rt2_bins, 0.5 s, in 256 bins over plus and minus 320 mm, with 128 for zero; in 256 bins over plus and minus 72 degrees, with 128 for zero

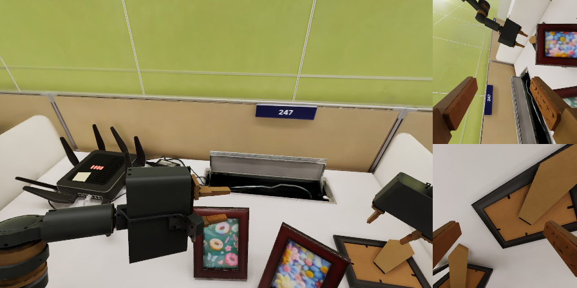R 531 -438 110, 10 19 -98, -62 -75 -21, 71. L 459 -10 307, 27 -94 -19, -30 11 -95, 46. Base. Camera 227 -3 597, 82 0 -57, -1 -100 -1

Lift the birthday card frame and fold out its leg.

0 122 107 111 108 137 89 3 128 128 128 128 128 128 96 128 128 128
